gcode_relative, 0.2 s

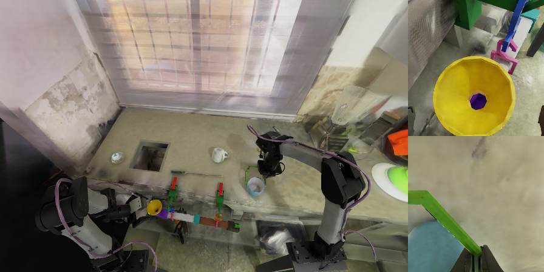R 320 -256 65, -9 1 -100, -13 -99 0, 5. L 217 333 -16, 28 -73 -63, -94 -33 -4, 89. Camera -79 64 875, 64 -3 -77, -4 -100 0

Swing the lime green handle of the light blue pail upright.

T1 G91 G1 X-3.6 Y1.3 Z8.8 A-1.2 B-10.8 C-0.2 S0.0
T2 G91 G1 X0.0 Y0.0 Z0.0 A0.0 B0.0 C0.0 S89.6
